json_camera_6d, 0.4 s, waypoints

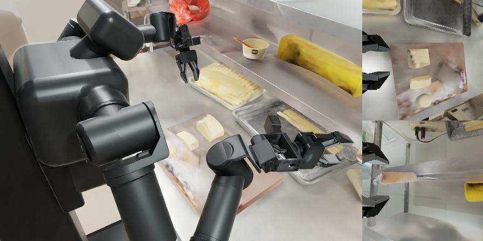R 411 75 676, 99 -1 14, 7 -79 -61, 59. L 45 -185 1174, 23 96 17, -90 28 -35, 41. Camera 818, 0 -78 -63
{"right": {"position": [0.411, 0.075, 0.676], "rotation": [-0.113, -0.611, 0.783, 0.075, -0.791, -0.607], "gripper": 0.059}, "left": {"position": [0.045, -0.185, 1.174], "rotation": [0.379, 0.072, -0.923, -0.896, 0.279, -0.346], "gripper": 0.041}}

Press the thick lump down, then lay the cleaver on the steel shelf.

{"right": {"position": [0.395, 0.077, 0.676], "rotation": [-0.117, -0.610, 0.784, 0.078, -0.792, -0.605], "gripper": 0.060}, "left": {"position": [0.045, -0.185, 1.174], "rotation": [0.378, 0.072, -0.923, -0.896, 0.278, -0.346], "gripper": 0.040}}
